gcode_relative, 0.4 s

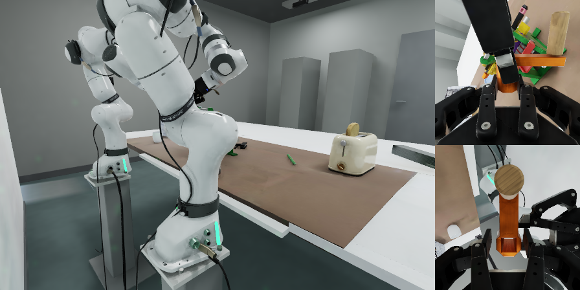R 188 2 302, -46 71 -53, -84 -16 51, 48. L 175 20 300, 85 17 -50, -38 -48 -79, 31. Camera -346 -914 327, 62 75 -22, 77 -64 0

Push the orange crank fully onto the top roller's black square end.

T1 G91 G1 X-0.2 Y0.5 Z0.6 A0.0 B0.0 C0.0 S47.4
T2 G91 G1 X0.0 Y0.0 Z0.0 A0.0 B0.0 C0.0 S0.0
